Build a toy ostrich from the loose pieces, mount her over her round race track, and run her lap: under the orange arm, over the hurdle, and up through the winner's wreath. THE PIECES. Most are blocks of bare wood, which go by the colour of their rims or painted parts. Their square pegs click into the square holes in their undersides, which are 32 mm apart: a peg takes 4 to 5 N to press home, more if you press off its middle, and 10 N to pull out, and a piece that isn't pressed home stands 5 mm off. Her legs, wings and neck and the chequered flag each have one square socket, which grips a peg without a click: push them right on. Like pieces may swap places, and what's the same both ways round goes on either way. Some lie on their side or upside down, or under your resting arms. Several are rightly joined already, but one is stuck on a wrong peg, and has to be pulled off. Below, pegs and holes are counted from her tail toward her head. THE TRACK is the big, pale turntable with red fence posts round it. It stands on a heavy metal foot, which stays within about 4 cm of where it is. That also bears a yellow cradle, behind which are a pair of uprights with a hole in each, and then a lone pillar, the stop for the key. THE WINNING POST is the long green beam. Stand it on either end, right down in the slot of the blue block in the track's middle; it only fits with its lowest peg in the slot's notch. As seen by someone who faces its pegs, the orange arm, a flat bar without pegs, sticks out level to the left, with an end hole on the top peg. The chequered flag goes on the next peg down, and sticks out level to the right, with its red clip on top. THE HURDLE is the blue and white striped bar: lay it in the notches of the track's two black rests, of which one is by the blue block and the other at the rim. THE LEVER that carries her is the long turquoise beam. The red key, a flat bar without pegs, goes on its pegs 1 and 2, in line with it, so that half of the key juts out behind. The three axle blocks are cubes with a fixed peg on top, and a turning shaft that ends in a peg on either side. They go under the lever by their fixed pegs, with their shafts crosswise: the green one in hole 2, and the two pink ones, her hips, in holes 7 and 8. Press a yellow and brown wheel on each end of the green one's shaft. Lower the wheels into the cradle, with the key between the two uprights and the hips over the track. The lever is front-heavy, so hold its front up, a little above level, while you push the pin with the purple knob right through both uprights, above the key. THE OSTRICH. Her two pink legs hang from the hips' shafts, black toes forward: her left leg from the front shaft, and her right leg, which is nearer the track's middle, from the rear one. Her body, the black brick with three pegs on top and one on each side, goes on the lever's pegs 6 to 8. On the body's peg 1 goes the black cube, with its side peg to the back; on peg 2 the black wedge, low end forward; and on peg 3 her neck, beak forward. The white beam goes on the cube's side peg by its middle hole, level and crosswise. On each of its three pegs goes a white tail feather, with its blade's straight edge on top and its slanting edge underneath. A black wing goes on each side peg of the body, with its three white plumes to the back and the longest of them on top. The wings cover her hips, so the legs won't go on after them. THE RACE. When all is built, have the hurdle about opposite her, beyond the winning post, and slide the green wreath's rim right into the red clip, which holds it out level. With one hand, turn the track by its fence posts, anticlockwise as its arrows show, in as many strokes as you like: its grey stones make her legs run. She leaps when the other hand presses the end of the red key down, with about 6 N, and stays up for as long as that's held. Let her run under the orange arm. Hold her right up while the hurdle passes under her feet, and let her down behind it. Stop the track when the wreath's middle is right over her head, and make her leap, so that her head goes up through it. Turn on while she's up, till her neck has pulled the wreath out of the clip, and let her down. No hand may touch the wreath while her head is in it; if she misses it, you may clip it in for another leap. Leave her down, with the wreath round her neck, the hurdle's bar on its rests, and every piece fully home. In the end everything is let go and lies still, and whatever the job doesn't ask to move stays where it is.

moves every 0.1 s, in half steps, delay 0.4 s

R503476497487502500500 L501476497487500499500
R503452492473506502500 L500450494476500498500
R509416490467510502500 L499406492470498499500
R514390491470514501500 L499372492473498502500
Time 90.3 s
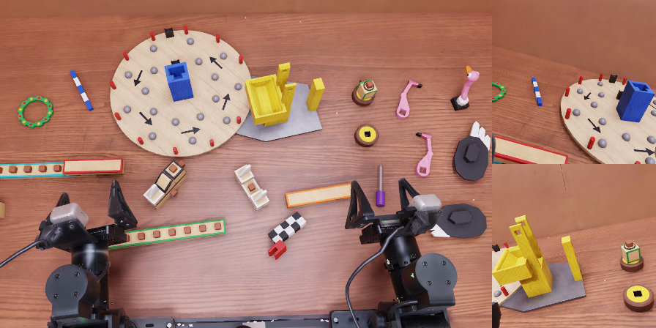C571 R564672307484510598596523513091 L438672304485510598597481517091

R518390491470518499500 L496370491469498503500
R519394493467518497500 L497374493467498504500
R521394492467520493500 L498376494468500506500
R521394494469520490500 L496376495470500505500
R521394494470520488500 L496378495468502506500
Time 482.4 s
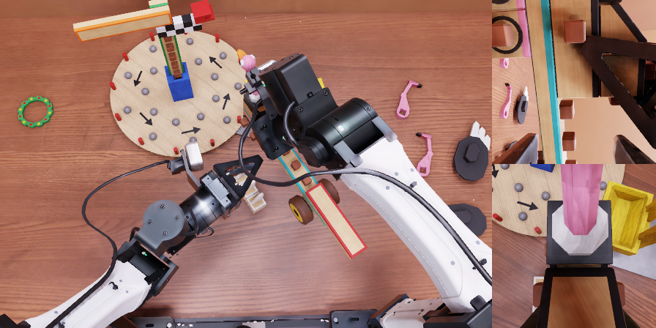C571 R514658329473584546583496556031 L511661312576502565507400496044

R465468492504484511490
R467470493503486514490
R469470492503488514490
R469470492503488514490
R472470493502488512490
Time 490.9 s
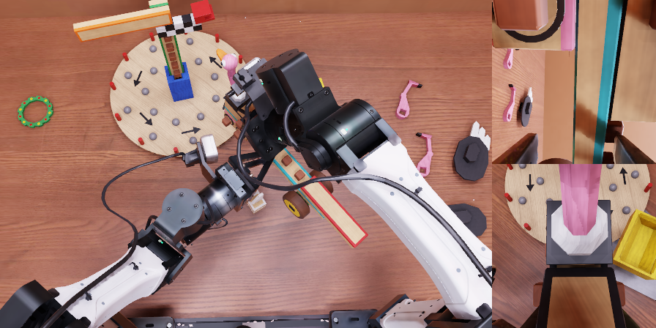C571 R509653328462580546576498565031 L517664316577505564508400497044

R489510489494498502490 L504486505
R489510489494498502490 L504486505
R489510489494498502490 L504486505
R489512489493496503490 L504488505
R489512487493496503490 L503488503
R487512488493496503490 L503488503
R487512488493496503490 L501488504
R487512488493496503490 L501488504
R487512488493496503490 L503488503
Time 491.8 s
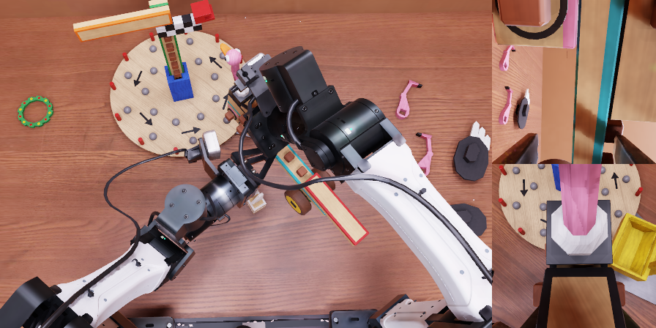C571 R510651329463579548577497564031 L518663317577504564508400497044

R487512488493496503490 L503488503
R489512487493496503490 L501488504
R489512489493496503490 L503488503
R489512489493496503490 L503488503
R489512489493496503490 L501482502
R489512489493496503490 L498476501
R488512490493496503490 L499472503
R487512488493496503490 L501468504
R487512488493496503490 L501468504505500496500
R487512488493496503490 L501468504507500495500
R487510488493496503490 L501468504507500495500
R487512488493496503490 L501468504507500495500
R487510488493496503490 L501468504507500495500
R486512486493496503490 L501468504507500495500
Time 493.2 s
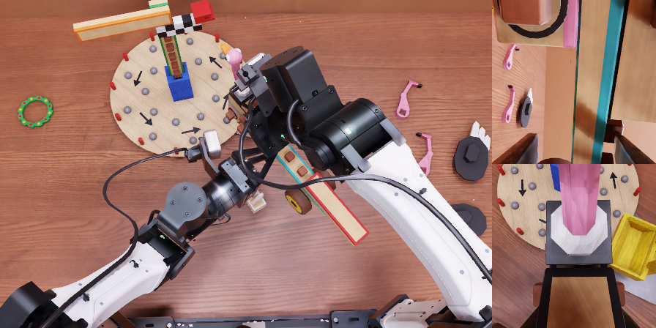C571 R510651329464579549577496564031 L518663317577506564510400499044

R486512486493496503490 L500468504507500495500
R486510486493496503490 L499468503507500495500
R486512486493496503490 L499468503509500495500
R484512487493496505490 L499468503509500495500
R484512487493496503490 L499470503507500495500
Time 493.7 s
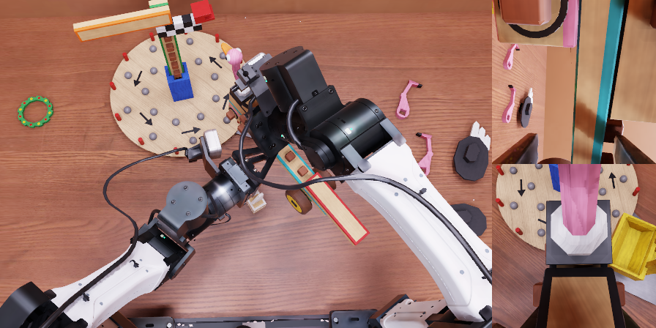C571 R510651330464579549577496563031 L518663317577507564510400499044

R486512486493496503490 L499470503507500495500
R484512487493496505490 L499468503509500495500
R484512487493496503490 L495468498509500495519
R486512486491496504490 L490468495509500495519
R486512486493494503490 L488468492509500495510
R512512508500502494490 L488482490505500496500
R527514520505506490490 L488488492
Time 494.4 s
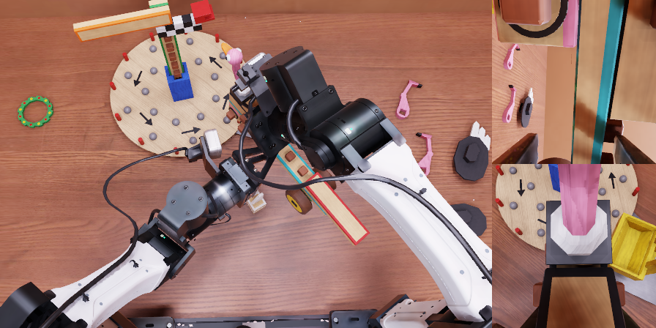C571 R508651328461579547576499565031 L518662318577506564510400499057

R527514520504506488490 L492490497
R527514520506506487490 L498490501
R529514521506506487490 L501490504
R529514521506506487490 L501490502
R529514521506506487490 L499490503
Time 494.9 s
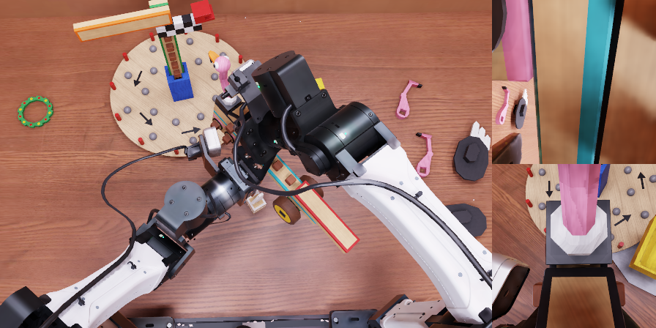C571 R504651325456579542574506567031 L518660317577505564508400497062

R529514521505506485490 L498488501
R529514521505506485490 L498488501
R529514521505506485490 L498488501
R529514521505506485490 L496488501
R530514523505506485490 L498488501
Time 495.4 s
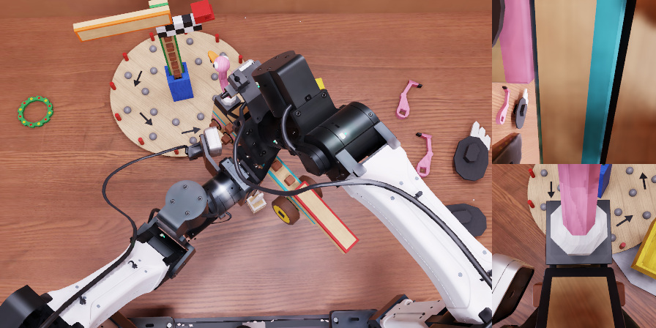C571 R504651325455579542574506567031 L519660318577505564508400497062

R529514521505506485490 L498488501
R530514523505506485490 L498490501
R530514523505506485490 L496490501
R530516523505506485490 L496490501
R532516522505506485490 L496490501
R532516522505506485490 L498490501
R532516522505506485490 L497496503
R532516522505506485490 L495502504
R531516520505506485490 L493508505
R529516519505506485490 L493510503
R523516517506506487490 L492512501
R523516515506506487490 L493510498
R523516515504506488490 L492510497
R523516515504506488490 L492510497
R523516515504506488490 L491510499
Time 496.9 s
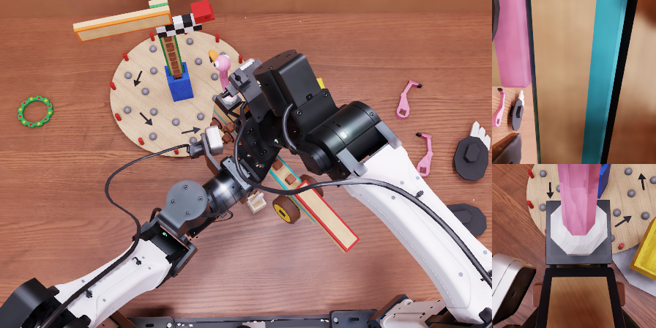C571 R504651325455579543574506567031 L519660318577502564507400495062

R523516515504506488490 L491510499
R523516515504506488490 L490510497
R520516514504504488490 L492510497
R519514512503504490490 L492512497
R514512508502504493490 L492512497
R508512505500502494490 L491512499
R508512503 L491512499
R506512504 L490512497
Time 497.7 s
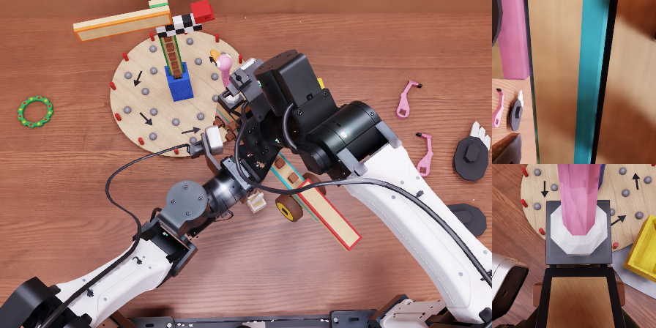C571 R506651326458579544574502567031 L519659318577502564507400495062

R506512504 L492512497
R506510504 L492514497
R506510504 L492512497
R506512504 L491512499
R506510504 L491512499
R506510504 L491512499
R506510504 L492512497
R506510504 L492512497
R506510504 L488512496
R505510502 L482512496
R503510503 L483512494
R501508502 L483512494
R501508502 L483512496
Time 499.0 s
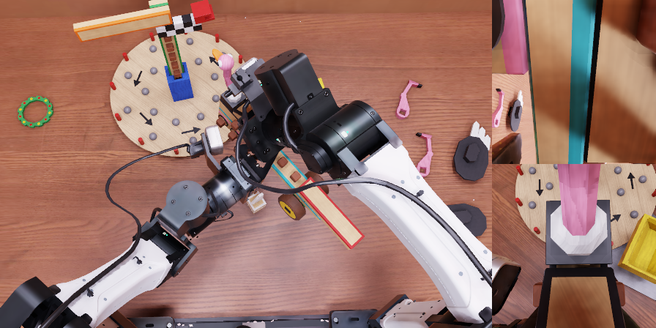C571 R507651327459579545575501566031 L519659318577502564507400495062

R501508502 L483512496
R501508502 L483512496
R501508502 L483512496
R501508502 L483512496
R500508500 L485512495
R498506501 L489510493
R500502500 L495508493
L498508494
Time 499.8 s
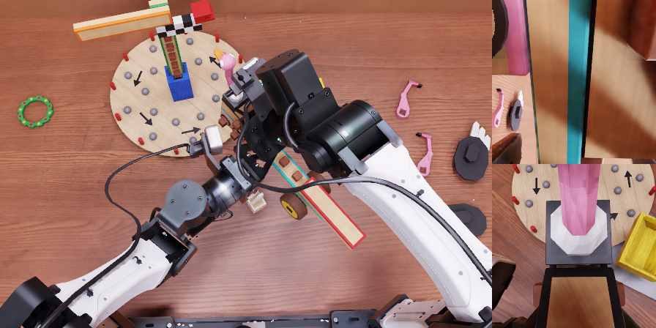C571 R507652327460580545575500566031 L518660319576502564507400495062

L498508494
L498508494
L498506494
L498508494
L498506494
L498506494
L498506494
L498506494
L498506494
L499504496
L499504498
L499504498
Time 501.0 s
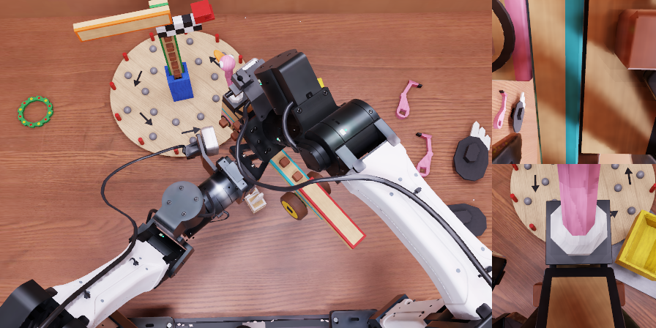C571 R507653327461581544575500566031 L517660318576502565507400495062

L499504498
L499504498
L499504498
L499504498
L501506497
L501504497
L502506499
R497496499 L502506499498500501460
R495496498 L504504499498500501460
R495496498 L504506499498500501460
R495496498 L504500499500500500474
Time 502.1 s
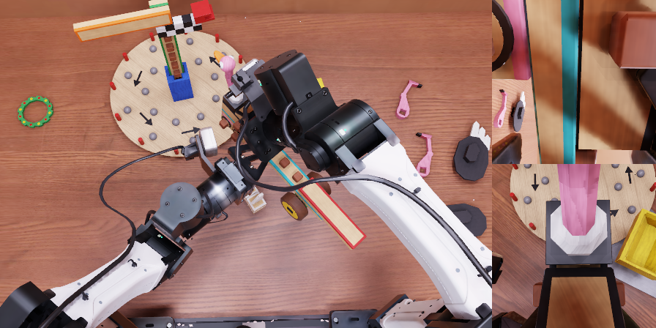C571 R507653327461581544575500566031 L517660318576502564507400495062

R497496499 L504500499500500500475
R497496499 L504500499500500500475
R498496501 L504500499
R498496501 L504500499
R498496501
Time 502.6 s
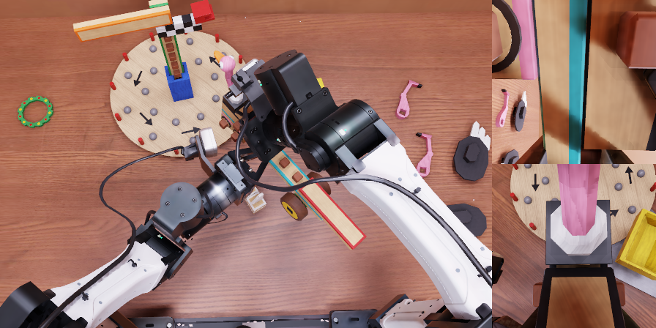C571 R507653327461581544575500566031 L517661318576503565507400496027

R497496499
R497496499
R497496499
R498496501
R498496501
R498496501
R494494496501502502527
R491494493501502502527
R491494493501502502522
R492494495
R495494498
R495494498
R495494498
R495494498
R495494498
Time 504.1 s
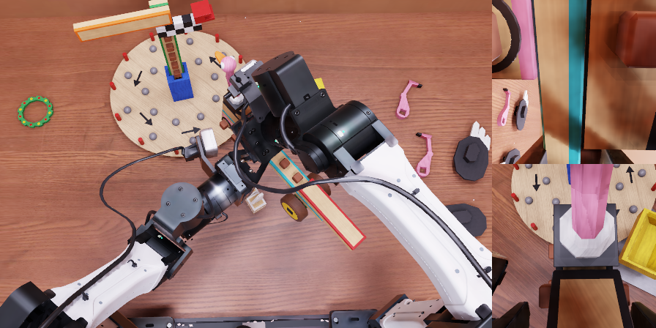C571 R507653327461581544575501566057 L517661318576504564508400496027

R495494498
R497494499
R498494501
R498494501
R498494501
R498494501
R510472488
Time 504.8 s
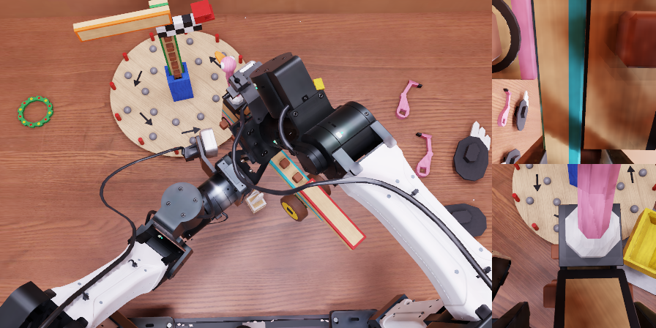C571 R506653326461581544576501565057 L517661318576504565508400496027

R521450477
R525422471505500502500
R525400476509500507500
R524398478509498507500
R546432487507506506500
R568464494506512504500
R561486496501510502500
R559524493497510499500
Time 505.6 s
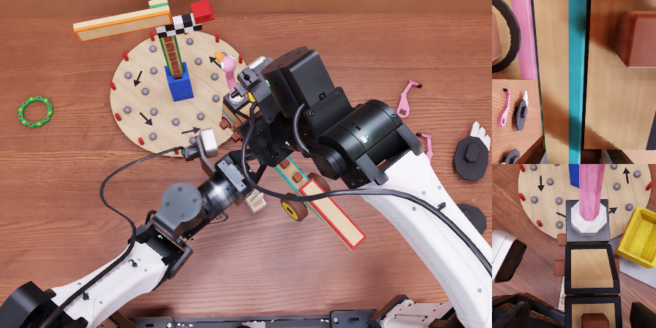C571 R511638321460579546576501565057 L517661318576503565508400496027

R559556493495510498500
R571572495495514498500
R552550495496510500500
R550548492497508499500 L496494500508502505490
R554556495498510501500 L490488497514502510490
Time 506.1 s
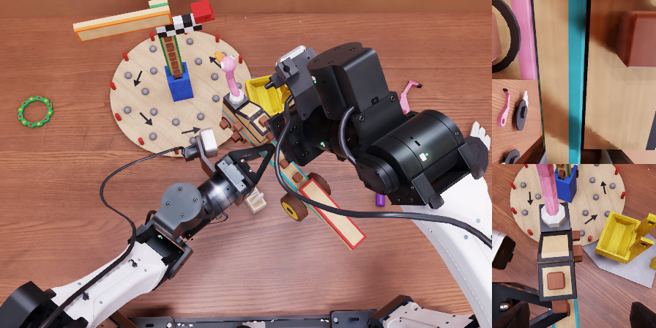C571 R521636321462576552581500558057 L517661318576503565508400496027

R566570492496514500500 L488482496523502515490
R546554491496508500500 L490480495519502512490
R543554490496508500500 L485478493523502515490
R550558492496512501500 L482478492526502518490
R563570491496516501500 L482478492532504522490
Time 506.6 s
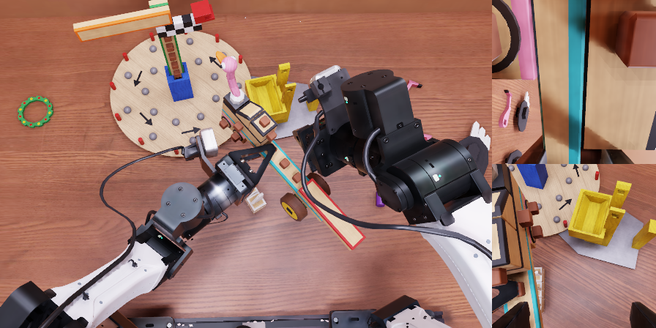C571 R535647321469576558588500547057 L517661318576503565511401492027

R546554491496510501500 L486482490526504518490
R543556490494510502500 L486486490524504519490
R548560492496512501500 L485486489525504521490
R562572489496516501500 L481482490530504523490
R543556488494510500500 L486484490526504518490
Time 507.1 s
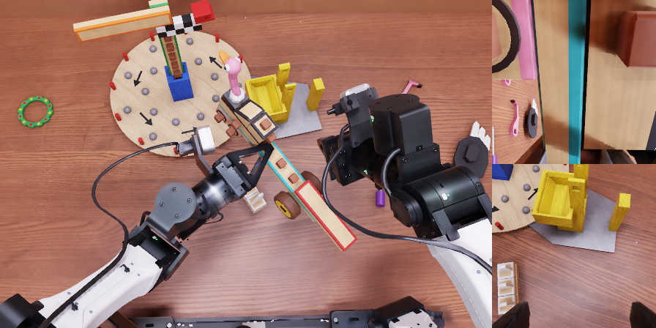C571 R545656321476575562593500537057 L515658317576502564521405479027

R543556488494512500500 L486484490527504520490
R548560491496514501500 L485486489526504522490
R562574487496518501500 L481482490530504523490
R543558488494512502500 L486480490525504516490
R541556489494512502500 L486480490526504518490
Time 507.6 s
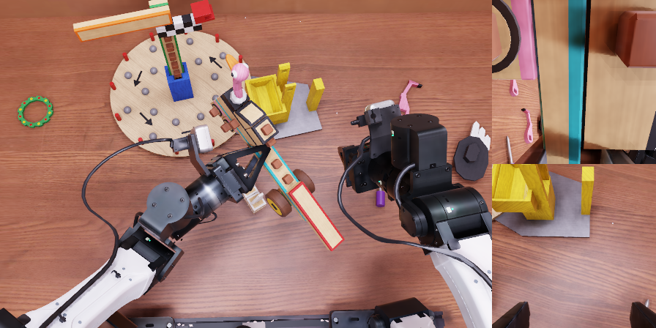C571 R556666321483574565597500525057 L513656316577503564531411467027

R548560491497514503500 L486482490527504520490
R561574486496520501500 L484476491532504522490
R539560485494512502500 L488476492527504515490
R537560484493512503500 L488476492528504517490
R544564488493514503500 L488476492528504517490
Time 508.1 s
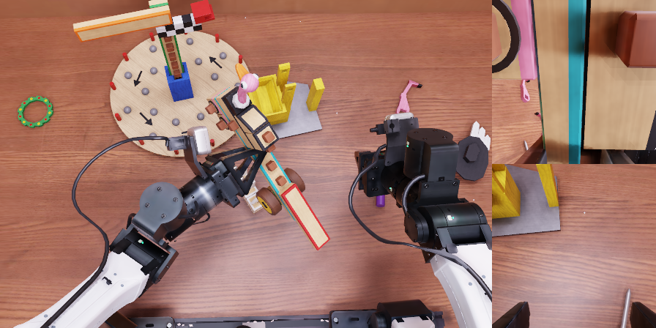C571 R567676321493573568599500510057 L511654315577503564540420455027

R554580484491518504500 L484470491531504520490
R541574484488512502500 L488470492528504517490
R540578483489514504500 L488466492530504517490
R547576484491516504500 L489462493534504517490
R556586479491520504500 L485458495537504518490
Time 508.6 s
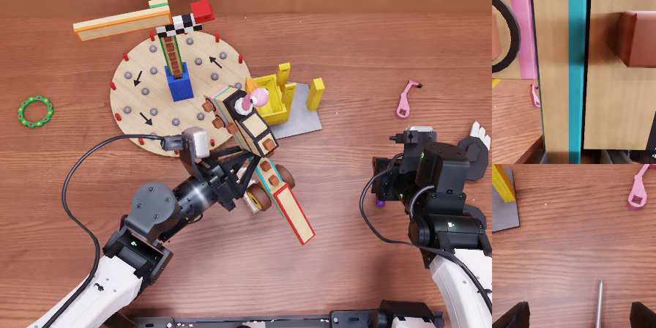C571 R578685320502572569600500497057 L509653314578503563548432445027

R536570478489512504500 L489462493531504514490
R536572478489512504500 L489462493530504517490
R545572483493516505500 L488460492532504518490
R554586478491520505500 L486456492537504520490
R551594481489518506500 L484446491545504524490
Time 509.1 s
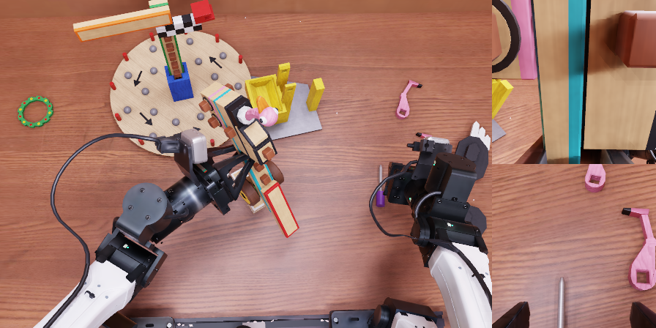C571 R587695320511573568599500484057 L507651314578502563553445436027

R547594489489514506500 L483446489549504528490
R527574486489508506500 L486450492540504521490
R511548500493502505500 L488448492543504522490
R504522522501498502500 L486452490546504525490
R503516518 L483454489552504530490
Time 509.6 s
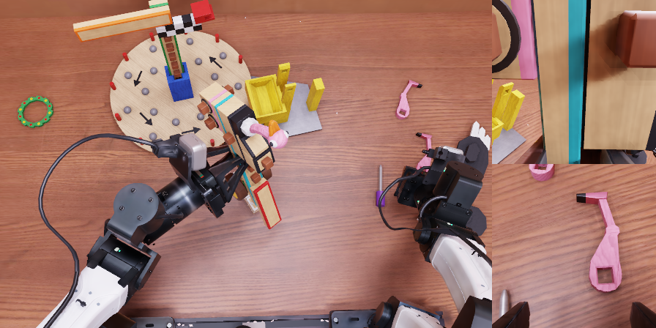C571 R600708322521571567595500470057 L504649312578504562560466427027

R502508512 L482454487554506531490
R500504506 L485466489553506533490
R500504504 L487478488553506533490
R499506503 L492496490551508534490
R499506503 L493514492548508536490
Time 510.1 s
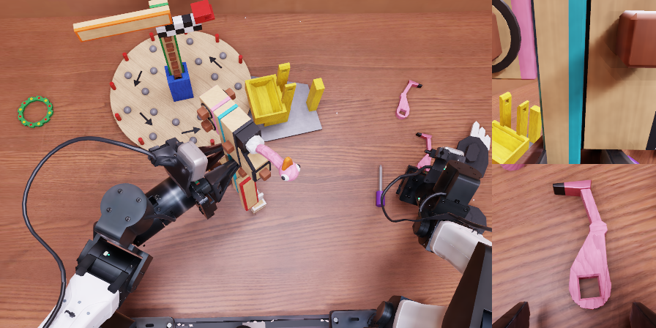C571 R602712324522571567595500469057 L502646312578503562562491422027

R499506503 L495534493544508537490
R499506503 L499556496538508537490
R499506503 L499554498527508531490
R501504502 L499548496528508528490
L497538493531508525490
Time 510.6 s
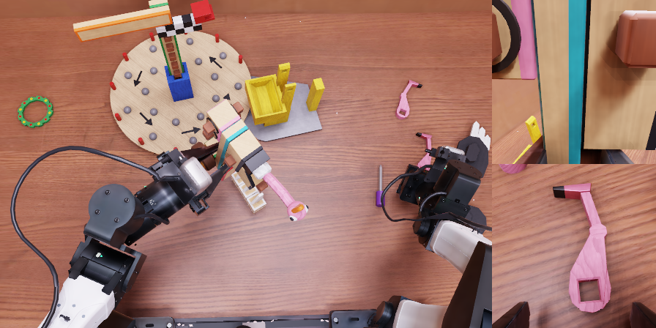C571 R602712324522571567595500469057 L500646311580500560557530424027

L496538491526508524490
R497500503 L496540491521506522490
R497500503 L495536493522506519490
L495536493522506519490
L495538493518506519490
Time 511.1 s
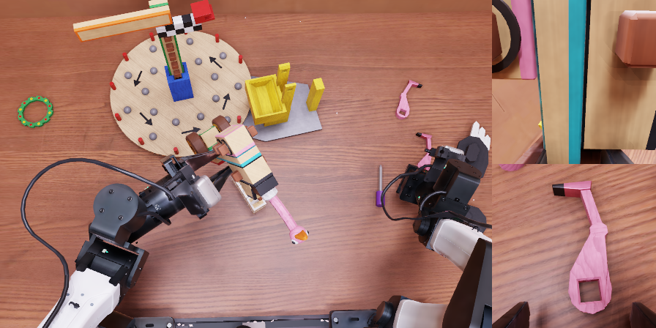C571 R602712324522572566595500469057 L500652311582501558549550429027

L496528491522506518490
L498518490528506517490
L496516491520506514490
L497520493511504511490
L495520493503502507490
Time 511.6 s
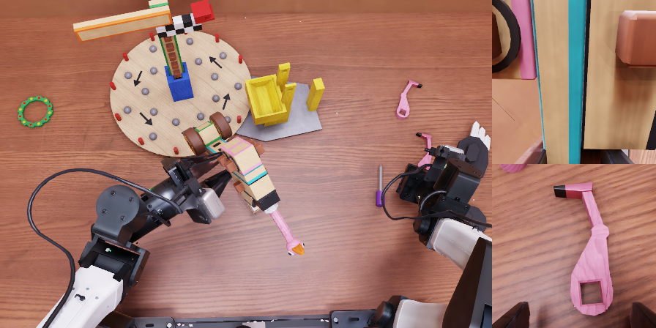C571 R602712325521572567595501470057 L501655311583500556541567438027

L495518493
L495518493
L495518493
L496518495
L496516495
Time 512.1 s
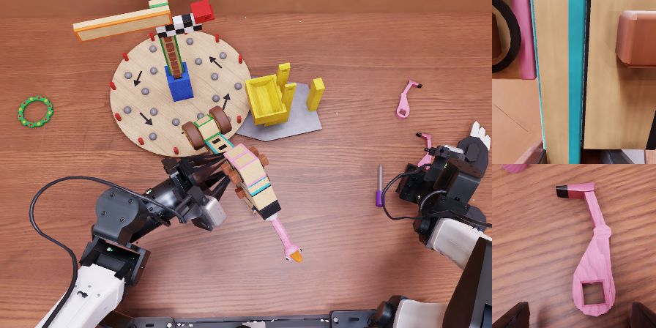C571 R602712325520572567595501470057 L501655311584499555538573443027

L496516495
L496516495
L496516495
L496516495
L496514495
L497510497
L497506497
L499504498
L499504498
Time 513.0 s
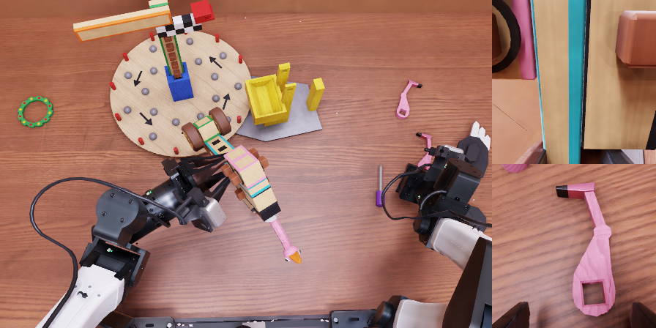C571 R602712325520572567595501470057 L500656310584500555537573443027

L499504498
L499504498
L499504498
L499504498
L499504498
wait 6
R507508506
R511512511497500499500
R513514512
R513508512499500496500
R512508510
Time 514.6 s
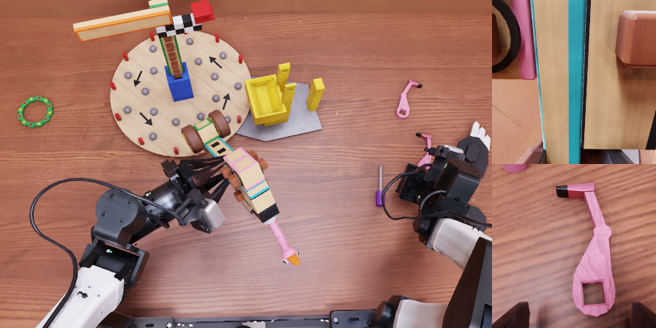C571 R602713325520572566595501470057 L500657310584501554537573442027

R511508511
R511510511
R511510511
R509506507
R507502502
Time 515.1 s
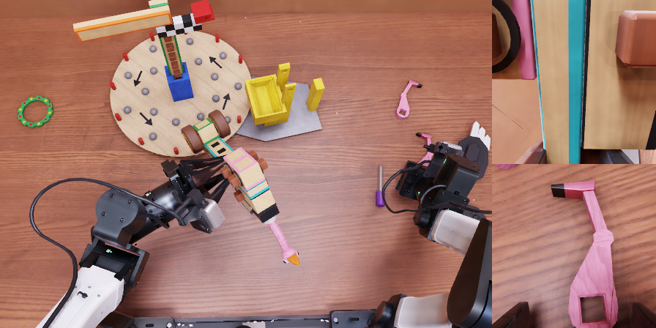C571 R603715327520573565595501470057 L500657310584501554537573442027

R506498500
R506500500
R506500500
R506500500
R506498500
